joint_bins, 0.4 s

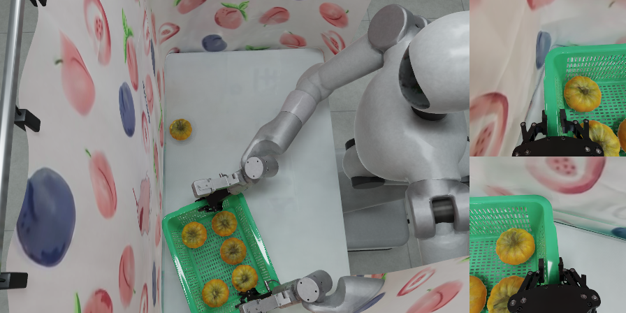R joints 35 -2 -55 -79 60 42 -52, 529 117 117, 71 24 -67, 33 -94 0, 20. L joints 20 41 -10 -117 -67 41 39, 421 423 119, 71 24 -66, 33 -95 0, 20. Camera 438 336 1294, -1 -30 -95, -100 5 0

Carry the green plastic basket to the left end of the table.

135 130 114 140 136 112 132 0 129 128 134 138 136 118 119 0
